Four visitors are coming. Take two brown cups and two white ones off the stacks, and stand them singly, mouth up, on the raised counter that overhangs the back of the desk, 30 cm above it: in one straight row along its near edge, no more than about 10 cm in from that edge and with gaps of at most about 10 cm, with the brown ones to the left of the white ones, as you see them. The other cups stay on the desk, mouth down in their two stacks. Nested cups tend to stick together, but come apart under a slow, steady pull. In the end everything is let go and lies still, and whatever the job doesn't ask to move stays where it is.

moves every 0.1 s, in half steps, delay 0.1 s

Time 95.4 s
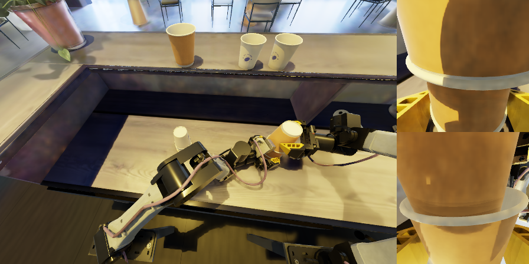C557 R570607314407515533467497406076 L575633314595507530530499405084

R497482494 L496530496496498510500
R498488496 L496530496496498510500
R500494497 L496530496496498510500
R500496497 L496530496496498510500
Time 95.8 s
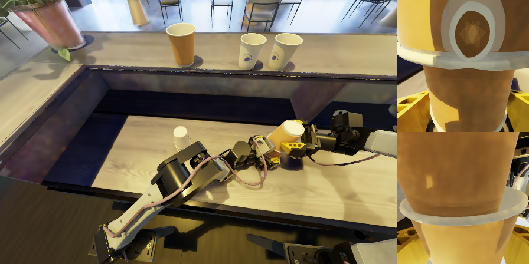C557 R570605314406513532467497406076 L575633314595507530530499405084

R500496497 L496528496496498510500
L496528496496498510500
L496528496496500510500
L496528496496500510500
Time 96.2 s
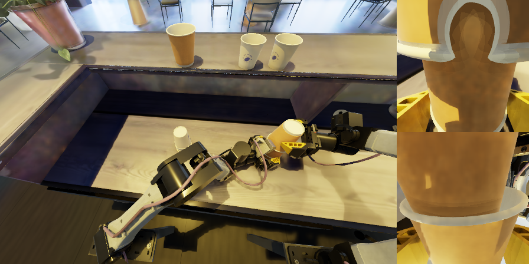C557 R570605314406513532467497406076 L575633314595507530531500405084

L496528496496500510500
L496528496495500509500
R498488493494500503500 L496514496495500509514
R497478489489500503500 L496502496495500509510
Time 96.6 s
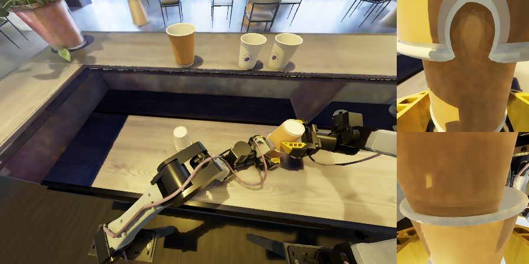C557 R570605314406513532467497406076 L575634314595508531531500405086

R497454489487500502500 L478488491496500507506
R495436490487500499500 L463480484496502507500
R491414495502498486500 L434460474
R490406499515496473500 L417436469
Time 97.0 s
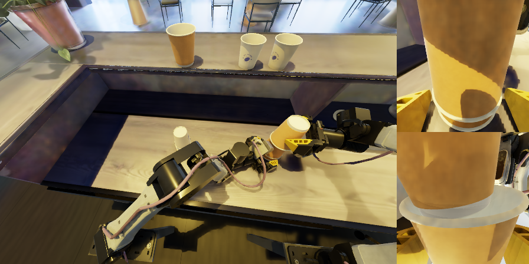C557 R570596313406513532467493406076 L571635312594514531532498405094

R480422506532492454500 L403414470505504494500
R476446514544490438500 L403390475508504486500
R474474517551488430500 L426378483512504478500
R478488523557490427500 L449370488516506474500
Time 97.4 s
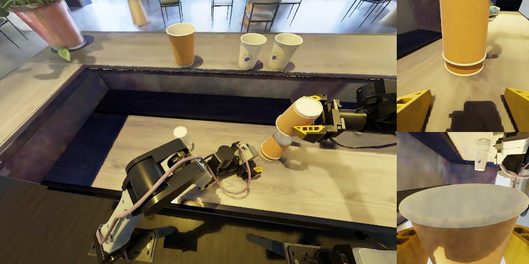C557 R566579314407523530474518405076 L553636305591525532534496406094

R484494526560490427500 L483380495517506472500
R488490530564492428500 L499398499516506474500
R490484534565492430500 L509410503515506475500
R491480536568492430500 L509418503515506475500
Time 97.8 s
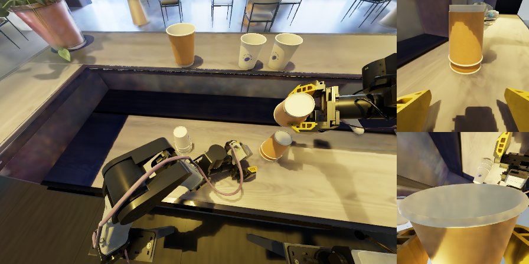C557 R561574316414540531492550414076 L547630304592524532534497406094

R491476539570492431500 L509418503515506475500
R493472543572492431500 L509418503513506477500
R493466546574492432500 L509420503513506477500
R495460550578494433500 L509420503515506478500
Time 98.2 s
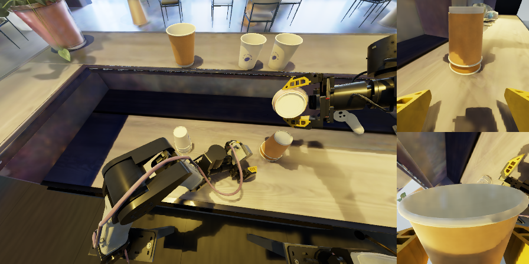C557 R555569317424553537517572433076 L547630304592523532534497406094

R493454554583496435500 L509420503515506478500
R495448558584496436500 L507420504513506477500
R494438562585498437500 L507420504513506477500
R493432567590500439500 L507420504513506477500
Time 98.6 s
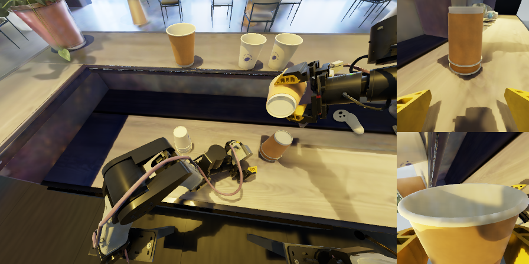C557 R550564319434558548543581461076 L547630304592523532533497406094

R491428568591504440500 L509420505513506477500
R490420570593508441500 L509420505513504477500
R490418573593512444500 L509426505513504480500
R490416573594516446500 L509432503512504481500
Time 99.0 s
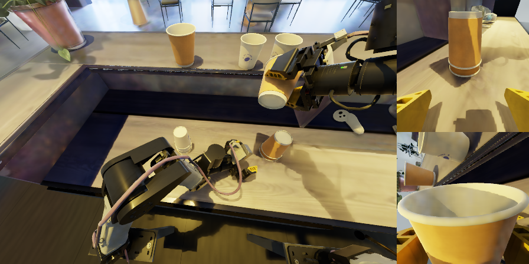C557 R544556323443553563565576495076 L548628304593521531533497405094

R490418573593522447500 L507434504511504483500
R491416571593526450500 L507434504511504483500
R491412571593534453500 L507434504511502483500
R493408570592538457500 L507436504511502483500
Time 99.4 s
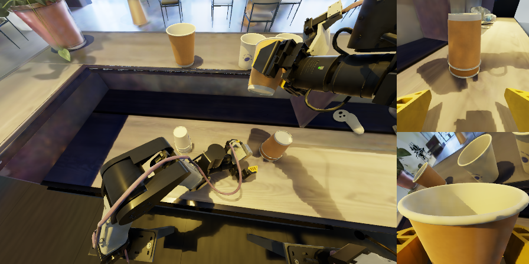C557 R537549329453538580581554521076 L548628304593521531532497405094

R494410568588548459500 L507438504511502483500
R494418571585554462500 L507438504511502483500
R493444575574562462500 L507438504511502483500
R493464575564568464500 L507438504511502483500
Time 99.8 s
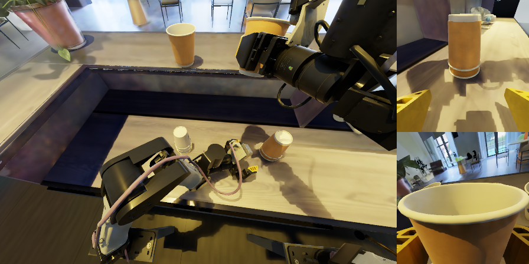C557 R531539335468513594593525529076 L548628304593520531532497405094

R483476577553574467500 L507438504511502483500
R476478576546576471500 L506444503509502484500
R455466592539568482500 L503460503507502490500
R444464604532558492500 L503482503503502494500
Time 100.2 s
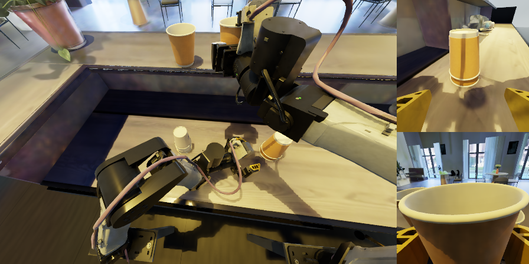C557 R520542348490497599600497510076 L548621304594514531531499405094

R464484598523542505500 L501494501
R487520584513528509500
R509538558506520511500
R516536545506518511500
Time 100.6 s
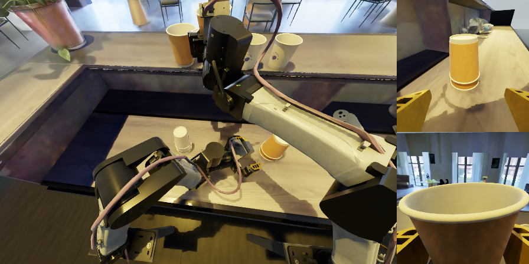C557 R508541363502487599600494497076 L548620304594512531531500405094

R524526530505516510500
R523516519506516511500
R522508512506514511500
R519506509506514511500
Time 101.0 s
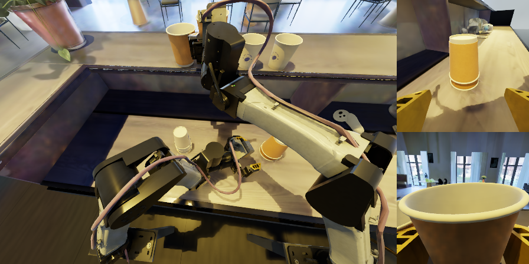C557 R509544367504487599600493495076 L548620304594512530531500405094

R519506509506514511500
R520506511506514511500
R520510511506514511500
R520510511506514511500
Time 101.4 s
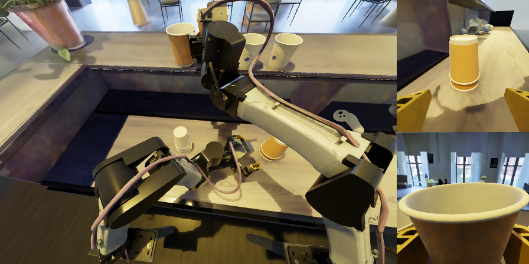C557 R509543367504487599600494495076 L549620304595512530531499405094

R517512511505514510500
R520512511505514510500
R519510509505514510500
R519512512505514510500
R519512512505514510500
R517512511505514510500
R517514511505514510500
R519516512505514510500
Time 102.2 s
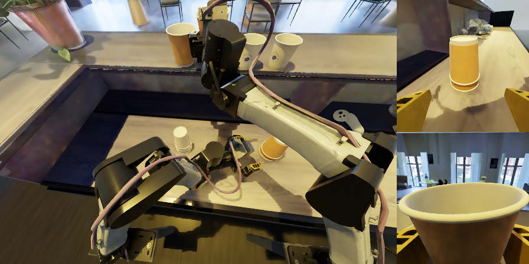C557 R509542366504486599600494495076 L549620304595512530531499405094

R519516512505514510500
R517516511505514510500
R519516512505514510500
R517516511505514510500
R519516512505514510500
R519516512505514510500
R519516512505514510500
R519516512505514510500
R519516512505514510500
R516514509505512510500
R514504505504510507500
R511492500504506507500
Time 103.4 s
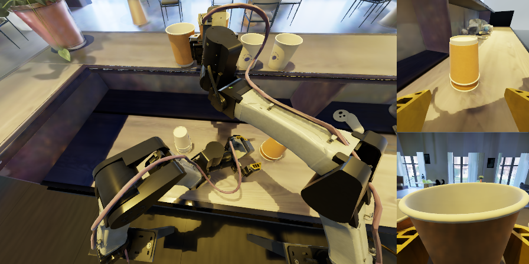C557 R510546368508486599599495491076 L549620304595512530531499405094

R508488497504504507500
R507488498504502507500
R506488497503502506500
R506490497503502506500
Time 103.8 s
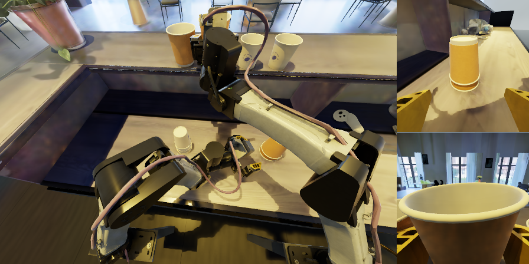C557 R510546368509486599599496490076 L549620304595512530531499405094

R504502498503502506500
R504516498504502507500
R504530501504502507500
R506546503503502506500
R507538501503502506500
R508530500506502505500
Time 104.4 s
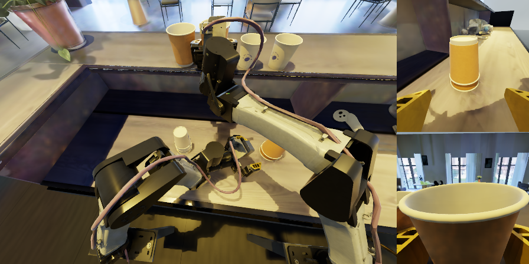C557 R510550368510485598599497490076 L549620304595512530531499405094

R507516498506502505500
R507512498506502505500
R506510500502502504514
R506508500500502503513
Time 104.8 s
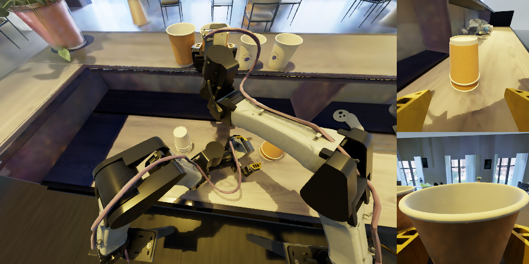C557 R511552368510483598599499489079 L549620304595512530531499405094

R504506498499502501507
R503504500
R502502483
R499498466
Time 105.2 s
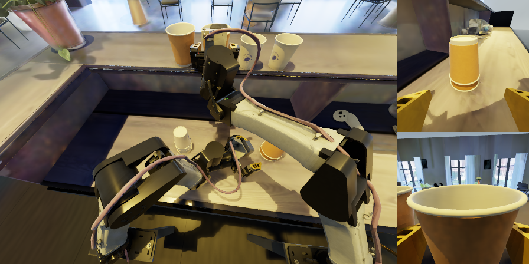C557 R511552368511483598599499489089 L549620304595512530531499405094

R496492439
R495466414
R494448412506500503500
R496438417509500505505
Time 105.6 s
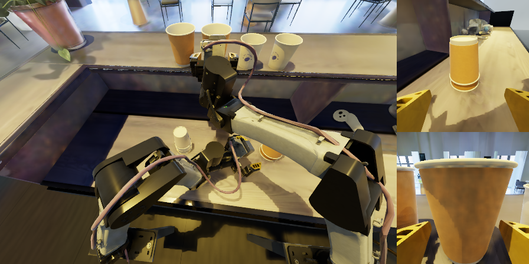C557 R510557363511487599599497488089 L549620304595512530531499405094

R506442429509502505505
R512452434506504505500
R509456440506504505500
R508460447506502505500
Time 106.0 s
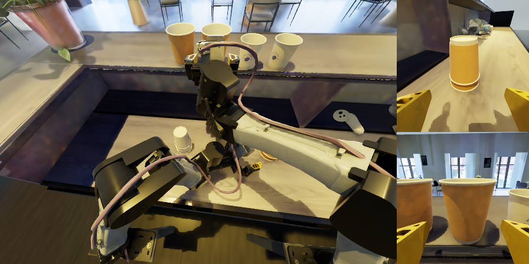C557 R509554354511485598599498489093 L549620304595512530531499405094

R508462453504502504500
R510464460
R510464460
R509464461
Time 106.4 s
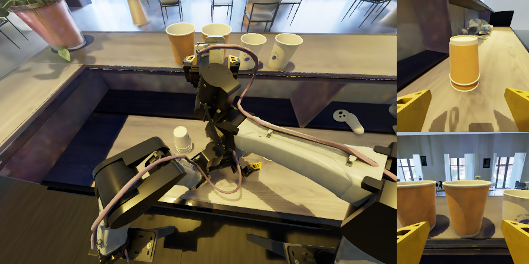C557 R508552350512485598599498488093 L549620304595512530531499405094

R507466460
R507464463504500504500
R510466468
R510468474
